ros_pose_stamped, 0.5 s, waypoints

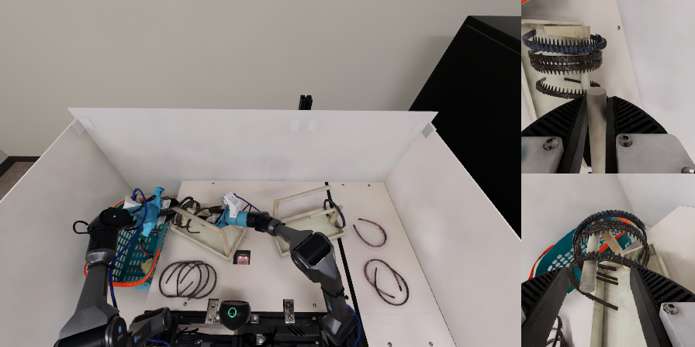R 363 178 144, 25 93 -28, 80 -36 -48, 59. L 334 273 243, 63 -31 -72, 64 -31 70, 17. Camera -61 -38 923, 64 0 -77, 1 -100 1
right_pose: {position: {x: 0.3627, y: 0.1782, z: 0.1436}, orientation: {x: -0.739, y: -0.304, z: -0.367, w: 0.477}}
right_gripper: {position: 0.0594}
left_pose: {position: {x: 0.3337, y: 0.2733, z: 0.2425}, orientation: {x: 0.786, y: 0.490, z: 0.197, w: 0.322}}
left_gripper: {position: 0.0169}

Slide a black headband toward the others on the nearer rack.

right_pose: {position: {x: 0.3811, y: 0.2066, z: 0.1392}, orientation: {x: -0.746, y: -0.297, z: -0.364, w: 0.472}}
right_gripper: {position: 0.0602}
left_pose: {position: {x: 0.3338, y: 0.2733, z: 0.2425}, orientation: {x: 0.786, y: 0.490, z: 0.197, w: 0.322}}
left_gripper: {position: 0.0000}
